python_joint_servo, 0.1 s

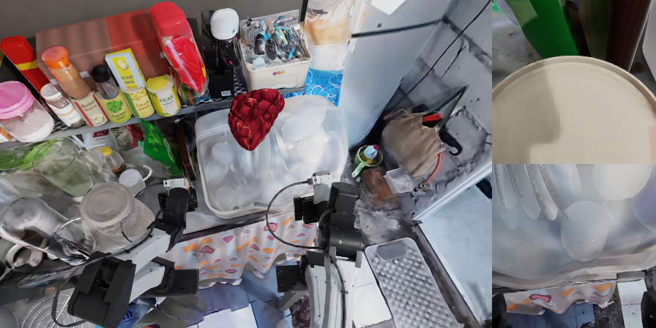R joints -11 29 48 -61 -15 -13, 183 -222 221, 75 11 -65, 15 -99 0, 89. L joints -19 63 12 16 -24 -13, 291 199 68, 84 13 -53, 13 -99 -5, 76. Camera -164 -29 980, 52 -1 -85, -3 -100 -1
right.servo_j([-0.196, 0.507, 0.832, -1.065, -0.261, -0.228])
right.gripper.move(0.089)
left.servo_j([-0.340, 1.093, 0.202, 0.271, -0.423, -0.223])
left.gripper.move(0.076)

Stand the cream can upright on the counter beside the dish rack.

left.servo_j([-0.338, 1.139, 0.167, 0.450, -0.427, -0.230])
left.gripper.move(0.035)
